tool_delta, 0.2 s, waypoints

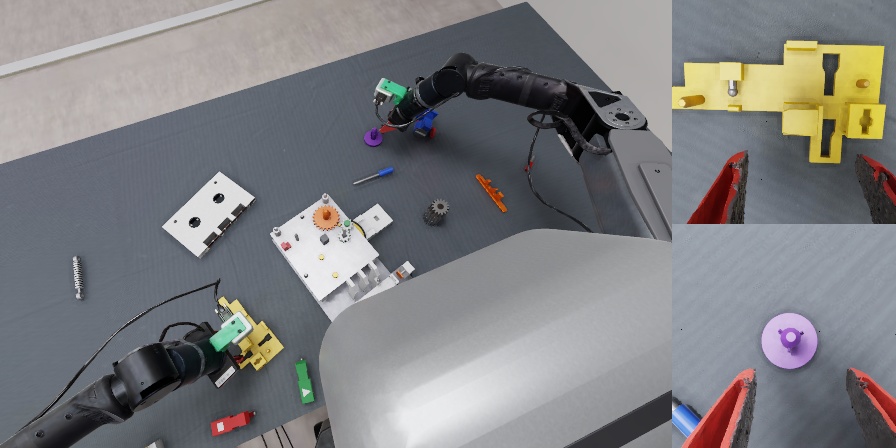R 133 691 567, -44 87 23, 46 -1 89, 46. L -212 704 17, 19 97 19, 68 1 -74, 53. Camera 773, 0 93 38, 100 0 0

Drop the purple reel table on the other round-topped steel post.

R499499501500500500501 L500500500500500500501
